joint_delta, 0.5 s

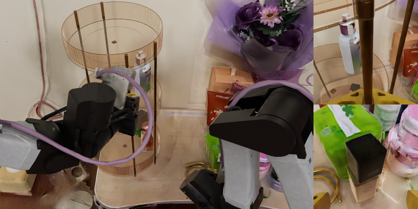R joints 56 121 19 40 59 54, 252 -190 88, 85 -27 -46, -28 -96 6, 64. L joints -55 73 33 23 -35 -10, 287 58 331, 91 -32 -24, -34 -94 -1, 5. Camera -225 -15 806, 72 2 -69, 3 -100 0

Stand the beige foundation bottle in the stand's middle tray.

R455592514688481398501 L501501498485507491495
